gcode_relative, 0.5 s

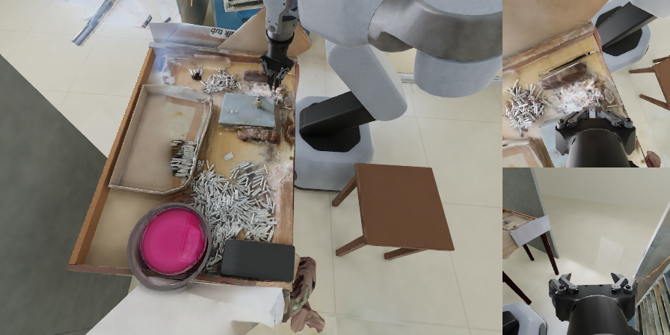R 295 -554 214, 69 43 -59, 52 -85 -1, 90. L 255 268 50, 1 -1 -100, -92 38 -1, 12. Camera 282 843 639, 3 -45 -89, -100 -7 0

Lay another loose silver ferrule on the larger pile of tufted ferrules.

T2 G91 G1 X-7.3 Y3.3 Z-11.3 A0.1 B0.0 C2.3 S12.9
